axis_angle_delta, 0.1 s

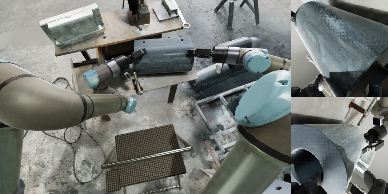R 762 -196 144, 23 95 -19, -56 29 78, 77. L 754 50 137, 75 -61 -26, 19 58 -79, 71. Camera 206 -56 730, 44 9 -89, 9 -99 -5

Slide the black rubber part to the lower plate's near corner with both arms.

right position: -0.1 -0.1 0.0; rotation: -0.61 0.79 0.06 0.1; gripper: 7.7
left position: 0.0 -0.1 0.2; rotation: -0.29 0.16 -0.94 0.9; gripper: 7.0
